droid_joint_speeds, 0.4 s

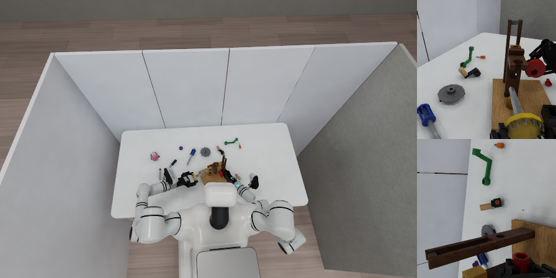R joints -18 113 -130 -93 40 8 62, 339 -80 82, 74 46 -49, -45 -20 -87, 20. L joints 1 -112 -88 -73 -88 65 276, 310 105 81, 39 -76 -53, -89 -46 0, 55. Camera -120 43 1356, 48 -3 -88, -4 -100 1

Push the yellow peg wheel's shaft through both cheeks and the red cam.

[0.00, 0.00, 0.00, 0.00, 0.00, 0.00, 0.00, 1.00, -0.16, 0.05, 0.13, 0.15, -0.15, -0.07, 0.07, 0.79]
